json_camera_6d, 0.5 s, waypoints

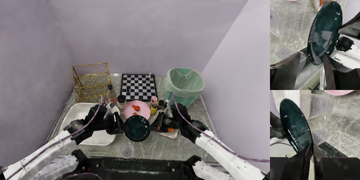R 88 213 657, -74 11 66, 63 48 62, 4. L -62 215 639, 71 13 69, 67 -43 -60, 46. Camera 809, 3 -63 -77
{"right": {"position": [0.088, 0.213, 0.657], "rotation": [0.246, -0.872, 0.423, 0.627, 0.476, 0.617], "gripper": 0.004}, "left": {"position": [-0.062, 0.215, 0.639], "rotation": [-0.218, -0.892, 0.397, 0.669, -0.433, -0.604], "gripper": 0.046}}

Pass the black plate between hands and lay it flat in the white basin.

{"right": {"position": [0.087, 0.212, 0.657], "rotation": [0.245, -0.871, 0.427, 0.626, 0.478, 0.616], "gripper": 0.000}, "left": {"position": [-0.060, 0.213, 0.652], "rotation": [-0.243, -0.892, 0.381, 0.683, -0.436, -0.586], "gripper": 0.045}}
